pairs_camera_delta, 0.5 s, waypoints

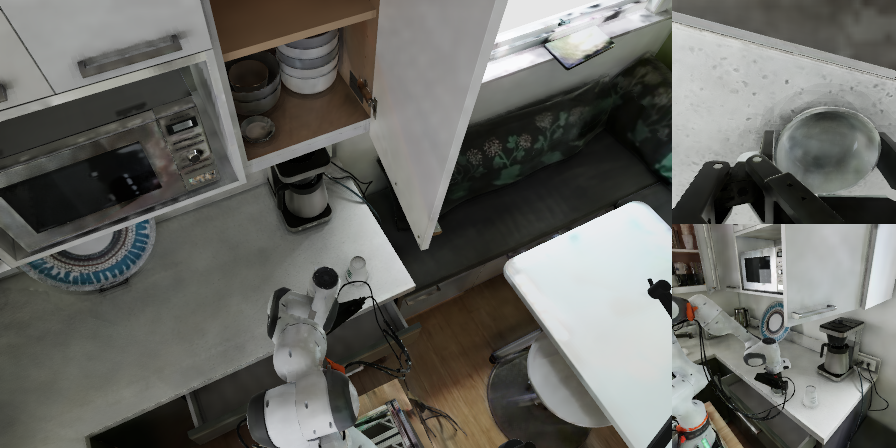R -61 287 1606, -12 40 91, -78 53 -33, 71. Camera 1529, 0 -53 -85

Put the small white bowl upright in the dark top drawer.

position x=+10 y=-5 z=-21 rotation rx=+0.3 ry=+0.2 rz=+0.2 grip=-41
